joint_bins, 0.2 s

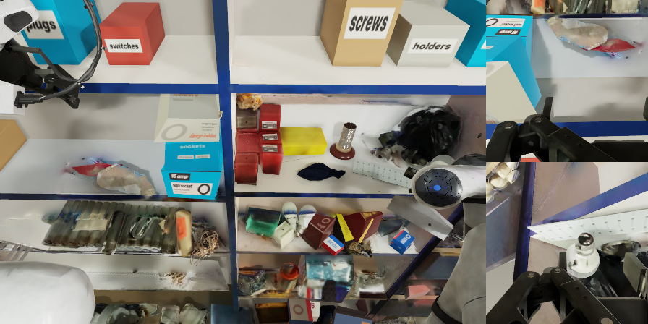R joints 66 -48 -102 -159 -148 123 121, 438 -516 429, 58 -52 -63, 67 74 0, 60. L joints 2 -63 8 -161 6 127 5, 349 365 736, 47 2 -88, 0 100 2, 88. Camera -110 -2 1035, 72 2 -69, 2 -100 0

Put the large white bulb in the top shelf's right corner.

128 128 128 128 128 129 129 172 128 128 128 128 128 128 128 255
